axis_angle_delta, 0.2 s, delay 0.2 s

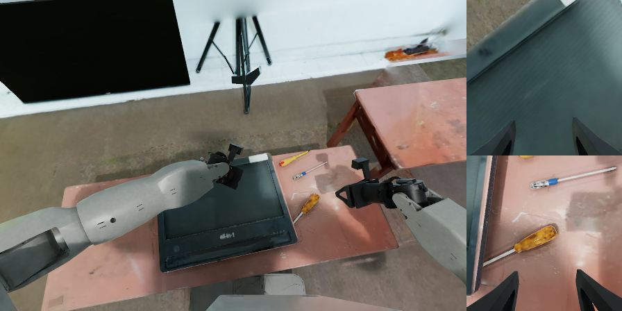R 415 -302 174, 35 32 -88, 32 -92 -20, 51. L 481 76 138, 25 -16 -96, -41 -91 4, 49. Base. Camera 162 62 898, 47 0 -88, 0 -100 0

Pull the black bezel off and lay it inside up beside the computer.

right position: 1.0 5.6 -1.0; rotation: -0.48 0.83 -0.28 5.0; gripper: 5.0
left position: -5.7 10.1 -0.4; rotation: 0.08 0.41 0.91 15.9; gripper: 5.0
base: 0.0 0.0 0.0
